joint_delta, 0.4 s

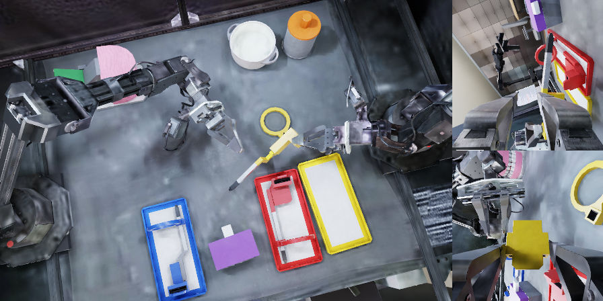R joints 29 -21 79 65 -51 49, 16 -184 115, 32 88 -36, 5 -40 -92, 44. L joints 28 44 -8 -82 93 -123, 26 -45 129, -94 -33 -9, 19 -30 -93, 23. Camera -159 20 887, 24 -5 -97, -23 -97 -1

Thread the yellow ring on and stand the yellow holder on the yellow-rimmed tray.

R145390473416866444456 L492484378653453451504
